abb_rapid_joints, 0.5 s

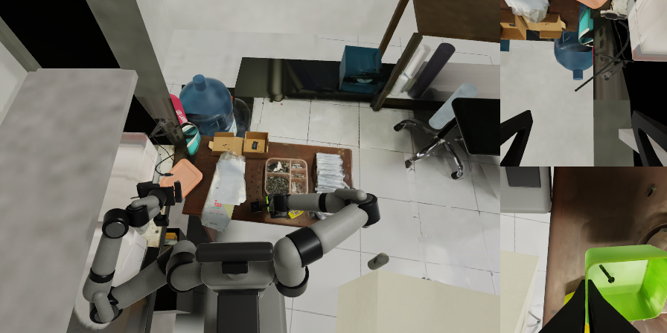R joints -75 55 -103 -126 20 52 -20, 290 -146 73, 14 1 -99, 99 7 14, 2. L joints 50 72 126 -142 8 -67 -70, 277 252 379, 79 1 -62, -1 100 0, 89. Camera -145 -37 1281, 47 0 -88, -1 -100 0
T_ROB_R: MoveAbsJ [-74.6,55.3,-103.3,-125.9,20.4,52.0,-19.7], vmax, fine, tool0;
T_ROB_R: g_MoveTo 1.9;
T_ROB_L: MoveAbsJ [49.6,72.1,126.0,-142.0,8.2,-66.8,-70.4], vmax, fine, tool0;
T_ROB_L: g_MoveTo 89.4;

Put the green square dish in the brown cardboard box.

T_ROB_R: MoveAbsJ [-74.4,55.3,-103.0,-126.1,21.1,52.8,-20.0], vmax, fine, tool0;
T_ROB_R: g_MoveTo 0.0;
